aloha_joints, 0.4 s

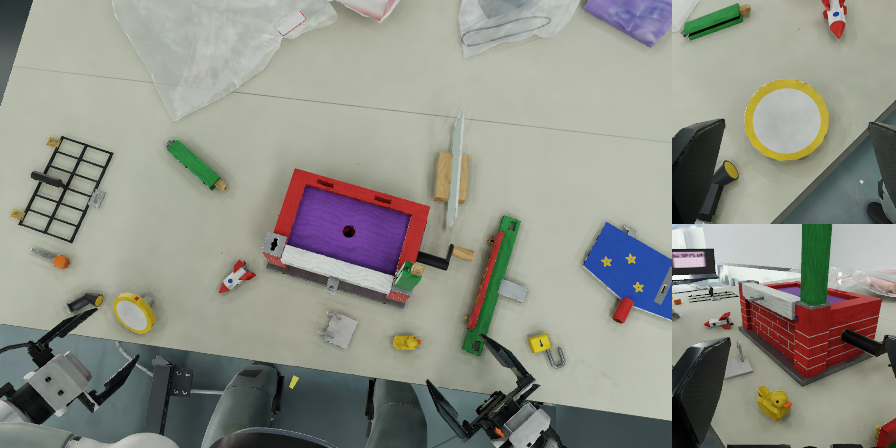R joints 23 -26 -13 -5 42 -26 71, 175 -164 97, 64 76 13, 76 -65 2, 82. L joints -50 102 -141 12 -7 -83 56, 131 277 66, 78 -44 -46, -59 -75 -29, 76. Camera 141 -16 837, 24 4 -97, 17 -98 0
[-0.865, 1.786, -2.468, 0.208, -0.119, -1.457, 0.976, 0.92, 0.405, -0.451, -0.219, -0.079, 0.735, -0.455, 1.236, 0.99]

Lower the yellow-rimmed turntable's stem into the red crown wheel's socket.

[-0.814, 1.755, -2.444, 0.238, -0.139, -1.476, 1.033, 0.91, 0.405, -0.451, -0.219, -0.079, 0.735, -0.455, 1.236, 1.00]
